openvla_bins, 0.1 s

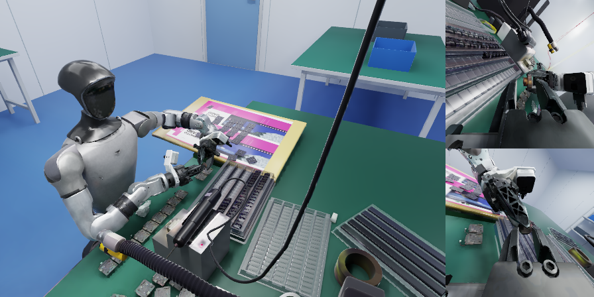R -75 63 937, 81 -30 50, 52 -1 -85, 20. L -63 57 947, -9 70 -71, -72 -54 -44, 29. Camera 729, 0 -82 -57

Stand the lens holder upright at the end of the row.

128 128 128 128 128 128 34 128 128 128 128 128 128 99
